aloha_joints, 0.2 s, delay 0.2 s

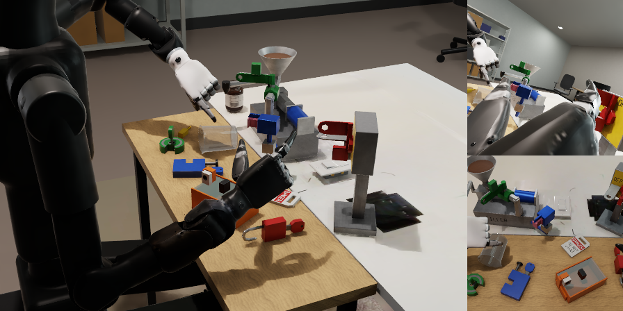R joints -4 -8 -5 -16 -5 -10 -2, 403 -187 222, 53 78 32, 70 -62 35, 97, tips 18 62 173, 19 170 183, 6 91 124, -9 97 116, -31 110 118. L joints -83 64 -106 -3 56 -14 25, 433 206 108, 38 -4 -92, 3 -100 6, 88, tips -15 73 164, -15 175 167, -3 111 116, 11 112 111, 34 113 109. Camera -107 -1126 768, 37 79 -48, 91 -42 0
[-1.450, 1.116, -1.858, -0.053, 0.974, -0.244, 0.438, 0.93, -0.015, 0.073, 0.164, -0.015, 0.175, 0.167, -0.003, 0.111, 0.116, 0.011, 0.112, 0.111, 0.034, 0.113, 0.109, -0.070, -0.135, -0.089, -0.276, -0.092, -0.180, -0.028, 1.00, 0.018, 0.062, 0.173, 0.019, 0.170, 0.183, 0.006, 0.091, 0.124, -0.009, 0.097, 0.116, -0.031, 0.110, 0.118]

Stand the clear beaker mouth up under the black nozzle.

[-1.501, 1.022, -1.990, 0.055, 1.039, -0.241, 0.585, 0.97, -0.015, 0.073, 0.164, -0.015, 0.175, 0.167, -0.003, 0.111, 0.116, 0.011, 0.112, 0.111, 0.034, 0.113, 0.109, -0.070, -0.135, -0.089, -0.276, -0.092, -0.180, -0.028, 1.00, 0.018, 0.062, 0.173, 0.019, 0.170, 0.183, 0.006, 0.091, 0.124, -0.009, 0.097, 0.116, -0.031, 0.110, 0.118]
